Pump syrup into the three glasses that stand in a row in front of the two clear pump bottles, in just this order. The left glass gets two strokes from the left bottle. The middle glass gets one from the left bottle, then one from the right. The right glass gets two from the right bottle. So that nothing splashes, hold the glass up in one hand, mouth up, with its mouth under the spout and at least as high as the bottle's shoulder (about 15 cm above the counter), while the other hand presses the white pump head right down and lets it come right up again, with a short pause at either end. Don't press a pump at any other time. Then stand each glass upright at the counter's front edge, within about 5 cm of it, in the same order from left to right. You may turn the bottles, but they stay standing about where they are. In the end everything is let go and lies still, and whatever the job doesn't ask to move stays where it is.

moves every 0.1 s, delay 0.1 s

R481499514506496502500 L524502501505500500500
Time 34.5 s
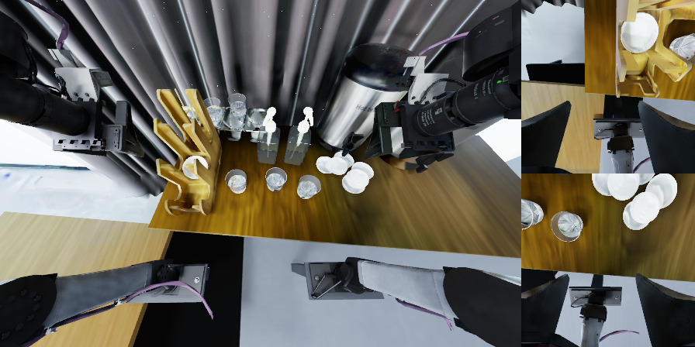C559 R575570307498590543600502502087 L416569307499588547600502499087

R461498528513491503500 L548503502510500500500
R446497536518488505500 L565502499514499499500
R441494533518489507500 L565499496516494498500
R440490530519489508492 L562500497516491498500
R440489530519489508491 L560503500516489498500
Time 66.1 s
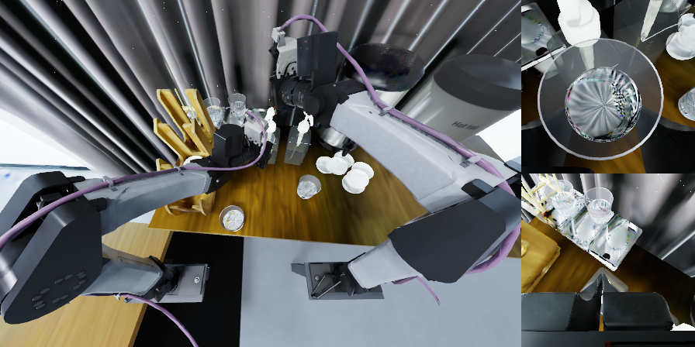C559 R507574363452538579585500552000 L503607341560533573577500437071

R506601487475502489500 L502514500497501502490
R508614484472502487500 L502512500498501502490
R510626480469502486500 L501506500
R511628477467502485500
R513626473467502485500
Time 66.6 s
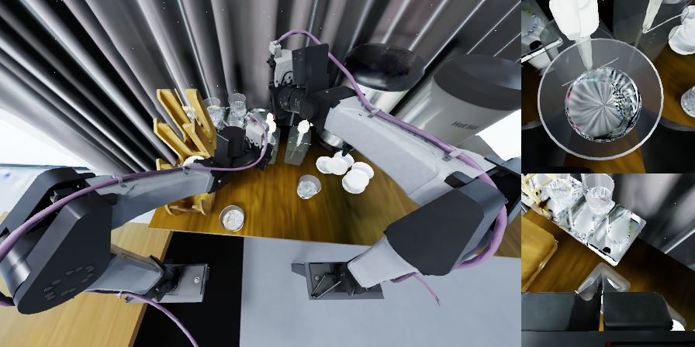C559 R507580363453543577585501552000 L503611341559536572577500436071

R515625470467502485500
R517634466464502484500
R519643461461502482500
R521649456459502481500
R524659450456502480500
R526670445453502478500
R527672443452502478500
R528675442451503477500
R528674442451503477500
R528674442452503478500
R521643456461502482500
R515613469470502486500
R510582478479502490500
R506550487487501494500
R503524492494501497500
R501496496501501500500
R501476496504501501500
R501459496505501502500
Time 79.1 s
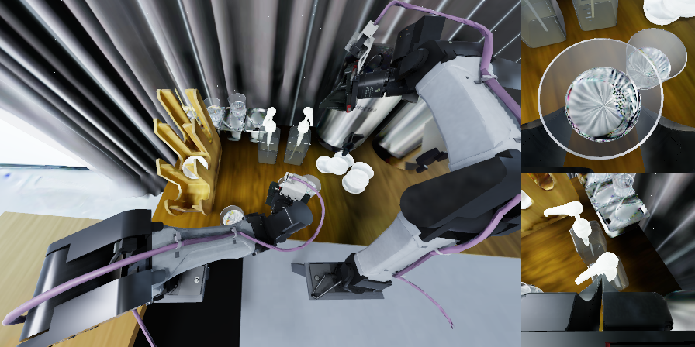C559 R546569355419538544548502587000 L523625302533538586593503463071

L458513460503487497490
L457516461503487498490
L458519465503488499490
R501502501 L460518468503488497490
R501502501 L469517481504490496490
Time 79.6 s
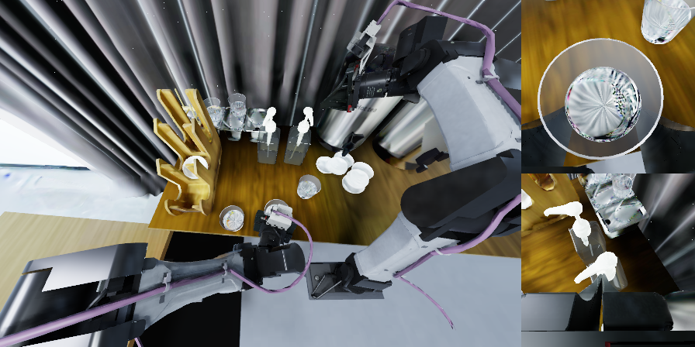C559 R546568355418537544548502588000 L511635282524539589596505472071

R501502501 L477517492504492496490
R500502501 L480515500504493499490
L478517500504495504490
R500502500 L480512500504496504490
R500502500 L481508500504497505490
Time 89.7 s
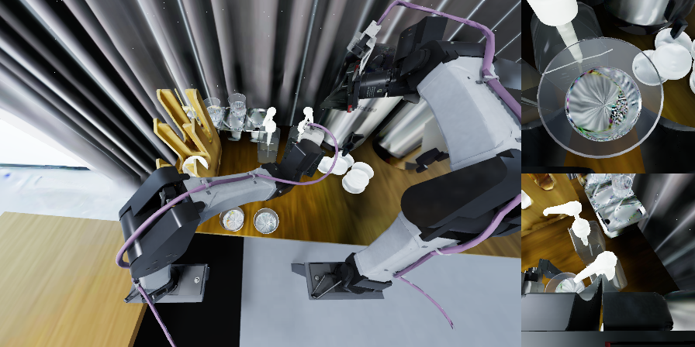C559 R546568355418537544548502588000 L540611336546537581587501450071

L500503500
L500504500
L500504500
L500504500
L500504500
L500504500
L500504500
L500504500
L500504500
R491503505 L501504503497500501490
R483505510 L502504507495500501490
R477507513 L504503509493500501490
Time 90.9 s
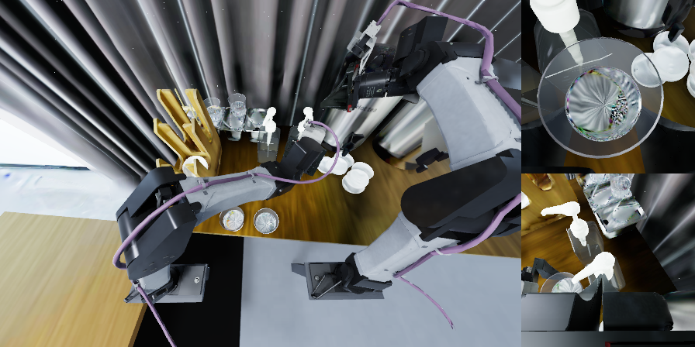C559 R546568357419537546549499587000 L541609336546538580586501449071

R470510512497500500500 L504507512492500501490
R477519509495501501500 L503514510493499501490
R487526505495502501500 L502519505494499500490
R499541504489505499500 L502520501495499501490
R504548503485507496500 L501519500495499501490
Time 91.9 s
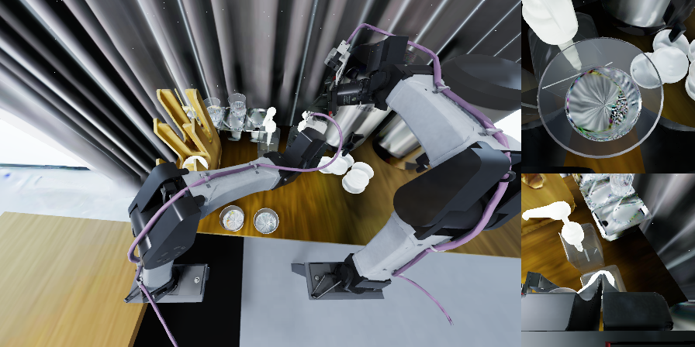C559 R539580361420540544549504587000 L542611339546544577586499450071

R520593498472512487500
R521596496472512486500 L500498501
R523604495469513484500
R525610493467514483500
R527617491466515482500
R530624487463515480500
R532634484460516478500
R533635483460516478500
R533637483459516478500
R533637483459516478500
R533637483459516478500
R527611489467514482500
R521585496475512486500
R515559499482509490500
R509535501489506493500
R504516501495504497500
R499492500502501500500
R497475498503500500500
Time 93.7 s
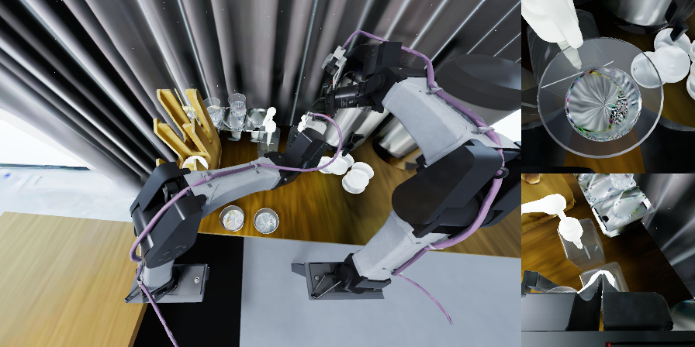C559 R539581361420540544550505587000 L542611339546544577587498450071

R496458496505498501500
R496465498504499501500
R497479500504499501500
R497492499
R497492499
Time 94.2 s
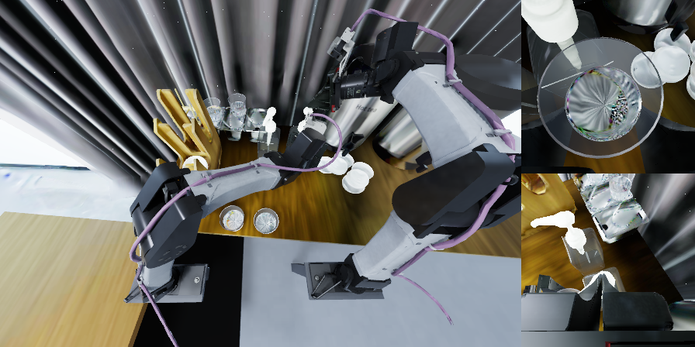C559 R538572360420539545550502587000 L542611339546544577587498450071

R497492499
R497492499
R497502499
R497511500
R501532501495502498500
R505548499487505496500
R510563498482507493500
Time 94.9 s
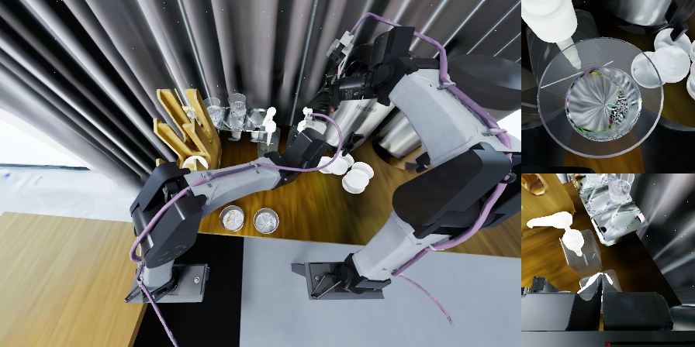C559 R538574361419536545548500587000 L542611339546544577587498450071

R514580499477509491500
R516588498475510490500
R518596498473511489500
R519599497472511488500
R520600495471512487500
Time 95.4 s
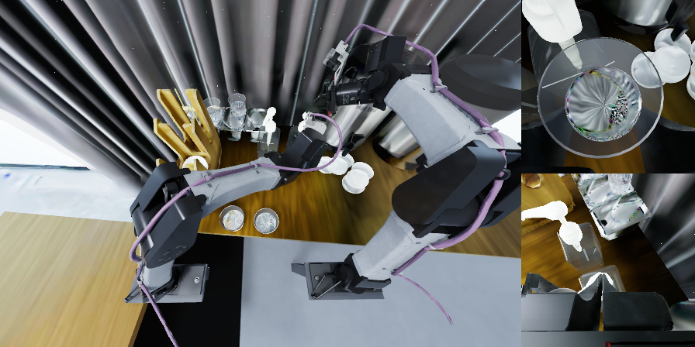C559 R538581362420540544550505587000 L542611339545544577587498450071

R522599493471512486500
R524604492470513484500
R526611490468514483500
R528620488465514482500
R531629485462515480500
R533636482460516478500
R534636480460516478500
R534638479459516478500
R534638480459516478500
R534637479459516478500
R528611486467514482500
R522586493475512486500
R516560495483509490500
R511538499489506493500
R505515498495504496500
R500492497502501500500
R499475495504499500500
R497460494505499501500
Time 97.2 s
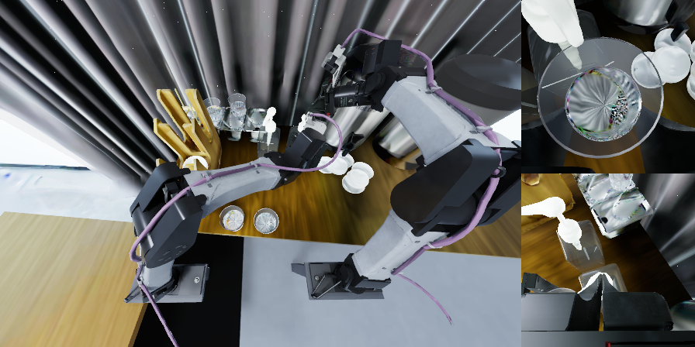C559 R538578362420540544550503587000 L542611339545544577587498450071

R498468495504499501500
R499483497
R499493497
R499492498
R499492499
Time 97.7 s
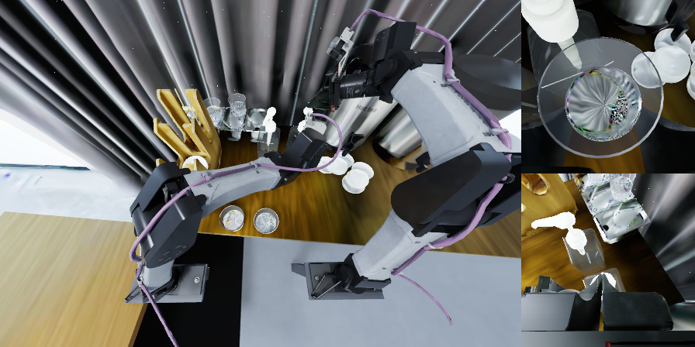C559 R538572361419539544549502587000 L542611339545544577587498450071

R499492499
R499493499
R499495499
R499496499
R500496499
R500497499
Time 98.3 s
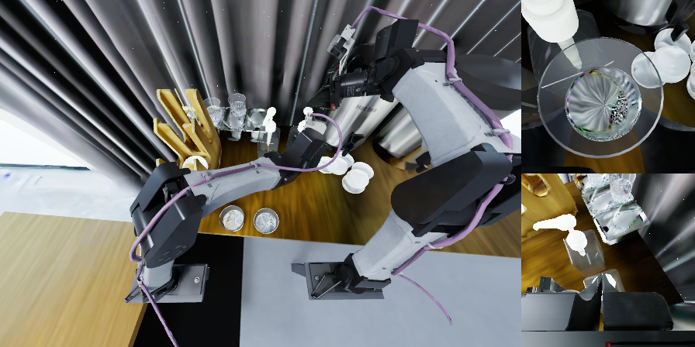C559 R538571361419538545549502587000 L542611339545544577587498450071

R500498499
R500498499
hold
R500498499
R500498499
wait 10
R510499494 L498500487504500499490
R520498488 L496500475508500498490
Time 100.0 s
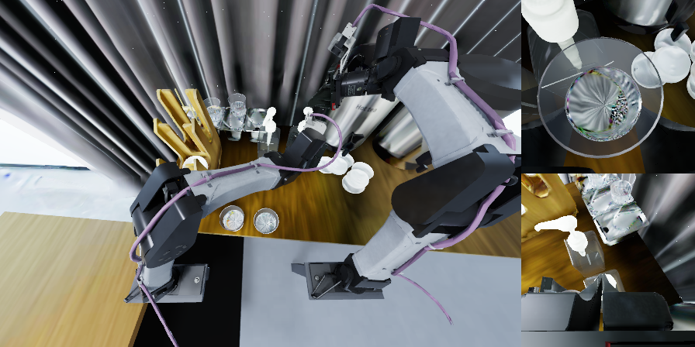C559 R538571360419538544549503587000 L542610340546542578587497450071

R530494483 L492510455507501500490
R539493482 L494511438505502502490
R545491480504499499500 L499507431504503501490
R547488479506498499500 L499505432503501499490
R533488489509497498500 L496508435
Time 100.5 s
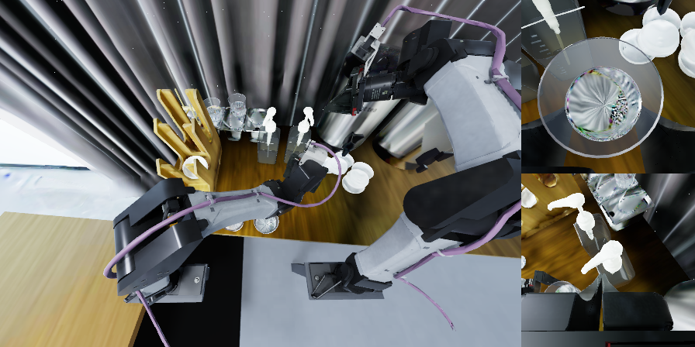C559 R553568349419540543551510585000 L543619318549538579585503447071

R517493501510497498500 L494512438501499498490
R506501505507497499500 L494515441500498498490
R502504505503497500500 L493516443500498497490
R501505504 L494516446500497496490
R502505505 L493519448500497497490
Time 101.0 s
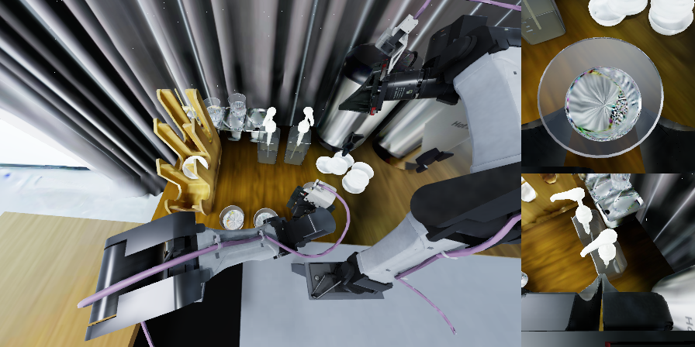C559 R557565348419538545549501587000 L544627294551537578583503444071

R502507505 L492522452500497498490
R502507504 L491528455500497499490
R501508504 L488535470500496500490
R501506503 L486542483500496502490
R501504501 L484537494500496503490
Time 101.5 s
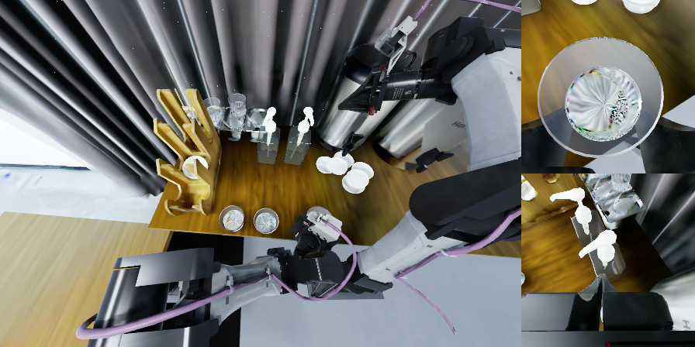C559 R557566349418537544548501588000 L547634278553534578583499444071

R500501500 L484529497500497504490
L487519496499498503490
L488514496
L489513496
L488513496500499503490
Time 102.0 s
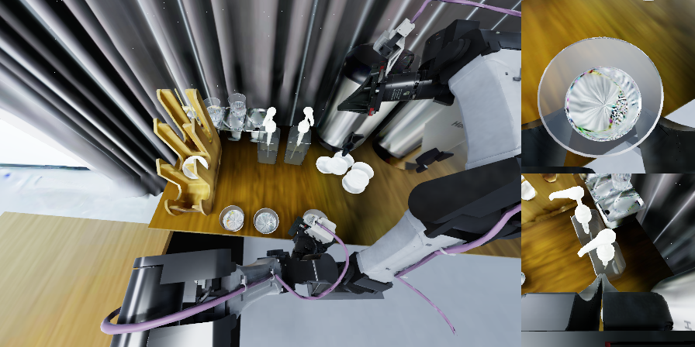C559 R557566349418537544548502588000 L546637278551534579584500445071

L488513496500499503490
L488513496500499503490
L491511496
L495507497
L497503498
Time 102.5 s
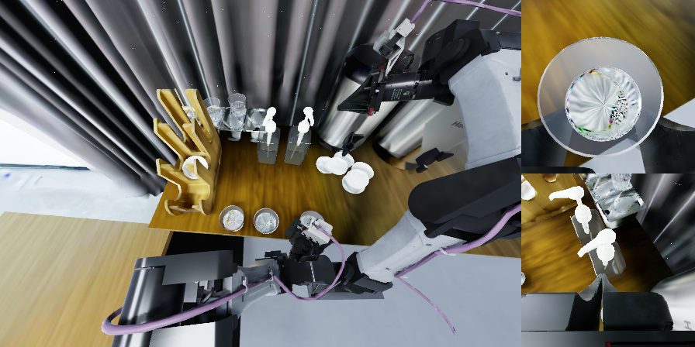C559 R557566349418537544548502588000 L543640277550536579584502446071

hold
hold
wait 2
L501501500
L501503500
L500503500500500500517
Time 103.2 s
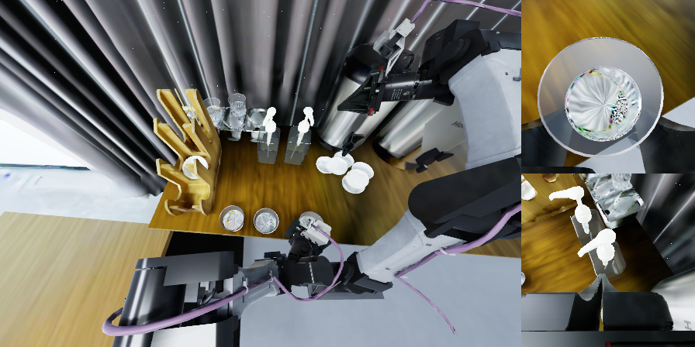C559 R557566349418537544548502588000 L543641277550535579584502446071

L499503500500500501517
L500502500500500501513
L500503499
L500504498
L500504498
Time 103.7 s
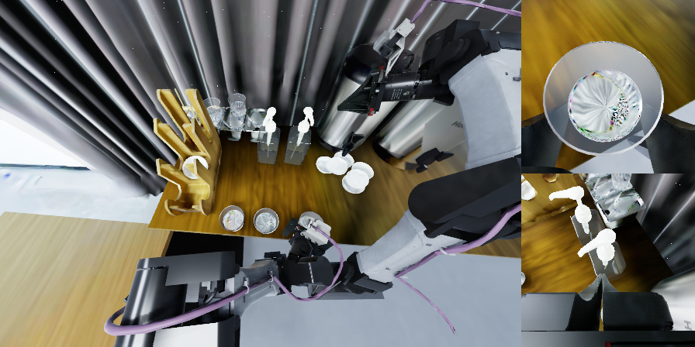C559 R557566349418537544548502588000 L543640278549534580585501447086

L496504492
L492504487
L488503482
L486499481
L485485483
L487472486
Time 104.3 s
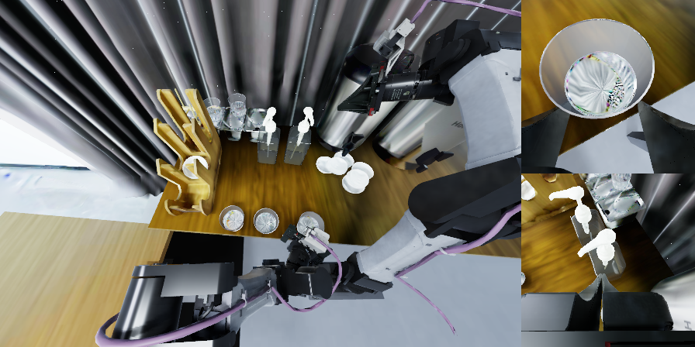C559 R557566349418537544548502588000 L539641271549535580585503447086

L492458490
L498446492499501496500
L500440496500500494500
L504437497500499493500
L507451498500499493500
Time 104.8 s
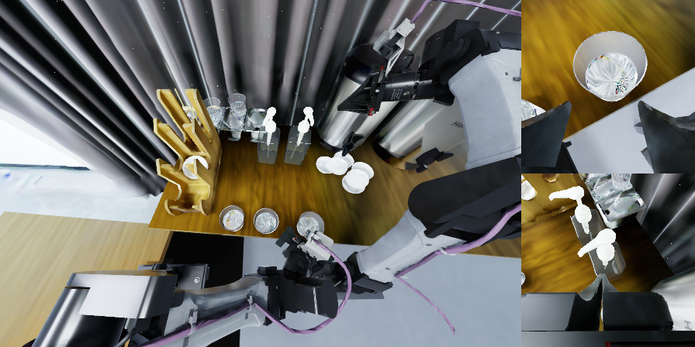C559 R557566349418537544548502588000 L535627268548538579584508446086

L508466499500499492500
L506480500500499495500
L504486500500500496500
L505485500500500496500
L505485500500500496500
